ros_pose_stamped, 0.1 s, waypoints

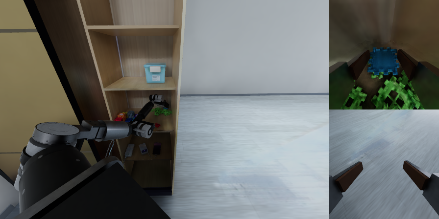R 703 -486 -210, 75 -1 -66, -2 -100 0, 74. L 945 716 31, 77 9 -63, 12 -99 0, 48. Base. Head 40 29. Camera 113 35 584, 67 57 -48, 64 -77 -1
right_pose: {position: {x: 0.7033, y: -0.4863, z: -0.2104}, orientation: {x: 0.912, y: -0.009, z: 0.410, w: 0.004}}
right_gripper: {position: 0.0740}
left_pose: {position: {x: 0.9450, y: 0.7160, z: 0.0312}, orientation: {x: -0.902, y: -0.051, z: -0.428, w: 0.027}}
left_gripper: {position: 0.0485}
base: {forward: 0.0000, left: 0.0000, turn_left: 0.000}
head: {pan: 0.699, tilt: 0.499}

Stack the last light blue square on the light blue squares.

right_pose: {position: {x: 0.7033, y: -0.4863, z: -0.2113}, orientation: {x: 0.912, y: -0.009, z: 0.410, w: 0.004}}
left_pose: {position: {x: 0.9013, y: 0.7169, z: 0.0542}, orientation: {x: -0.901, y: -0.093, z: -0.422, w: 0.045}}
left_gripper: {position: 0.0284}
base: {forward: 0.0000, left: 0.0001, turn_left: 0.001}
head: {pan: 0.695, tilt: 0.498}
